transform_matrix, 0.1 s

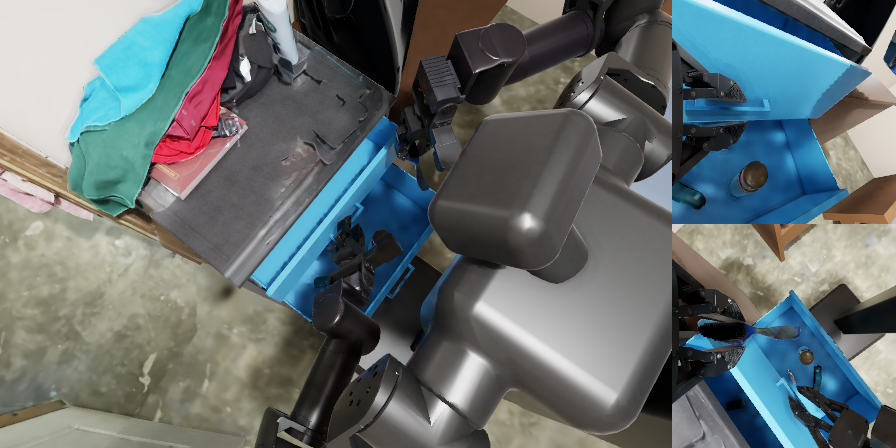R 243 -226 15, 0 0 -100, 61 79 0, 36. L 268 -37 -142, 44 -62 -65, -83 0 -56, 30. Camera 135 201 835, 16 -21 -96, -79 -61 0
right matrix: -0.794 0.608 0.004 0.243 0.608 0.794 0.001 -0.226 -0.003 0.003 -1.000 0.015; gripper: 0.036
left matrix: -0.354 -0.826 0.440 0.268 -0.781 0.002 -0.625 -0.037 0.515 -0.564 -0.646 -0.142; gripper: 0.030

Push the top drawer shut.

right matrix: -0.794 0.608 0.004 0.242 0.608 0.794 0.001 -0.225 -0.002 0.004 -1.000 0.015; gripper: 0.000
left matrix: -0.354 -0.816 0.457 0.290 -0.786 -0.006 -0.619 -0.035 0.507 -0.579 -0.639 -0.140
